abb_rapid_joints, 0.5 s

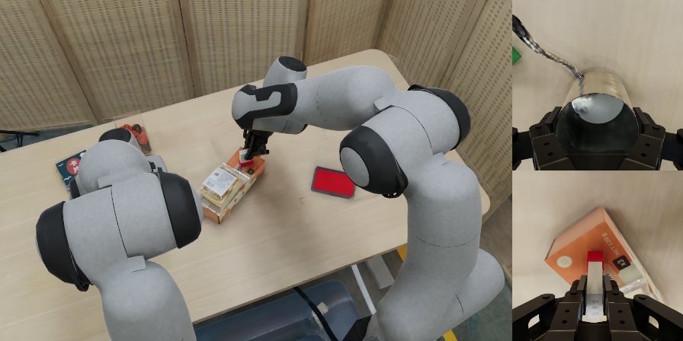R joints 12 24 2 -118 32 142 32, 570 -53 106, -2 35 -94, -100 -4 0, 14. L joints -5 17 6 -136 -2 152 41, 500 264 63, -2 1 -100, -99 -12 2, 63. Camera -148 153 1219, 50 -16 -85, -31 -95 0
T_ROB_R: MoveAbsJ [12.1,23.9,2.5,-118.3,31.7,141.7,31.6], vmax, fine, tool0;
T_ROB_R: g_MoveTo 13.5;
T_ROB_L: MoveAbsJ [-5.3,17.4,6.3,-136.2,-2.3,152.1,41.1], vmax, fine, tool0;
T_ROB_L: g_MoveTo 62.6;

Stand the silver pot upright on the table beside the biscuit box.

T_ROB_R: MoveAbsJ [12.0,25.0,2.5,-118.0,31.9,142.6,31.1], vmax, fine, tool0;
T_ROB_R: g_MoveTo 0.3;
T_ROB_L: MoveAbsJ [-4.4,18.0,5.2,-136.7,-4.1,154.4,42.1], vmax, fine, tool0;
T_ROB_L: g_MoveTo 28.7;
